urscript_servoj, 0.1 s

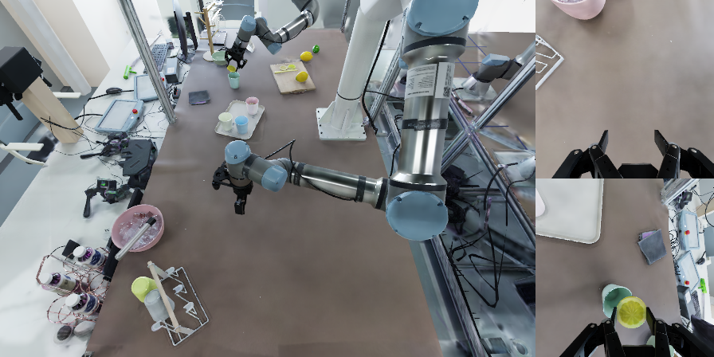R joints 50 -65 90 -71 99 -23, 653 -363 135, 41 -9 -91, 88 -20 42, 57. L joints -69 -91 -99 -103 -132 -19, 498 635 161, 0 0 -100, -18 -98 0, 87. Camera 400 1125 1028, 1 -58 -82, -100 -2 0
servoj([0.8664, -1.1406, 1.5785, -1.2408, 1.7350, -0.4093]) # right
rq_move(90) # right
servoj([-1.1986, -1.5855, -1.7202, -1.7909, -2.2984, -0.3402]) # left
rq_move(2) # left

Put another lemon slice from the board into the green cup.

servoj([0.8690, -1.1323, 1.5679, -1.2379, 1.7348, -0.4101]) # right
rq_move(207) # right
rq_move(0) # left
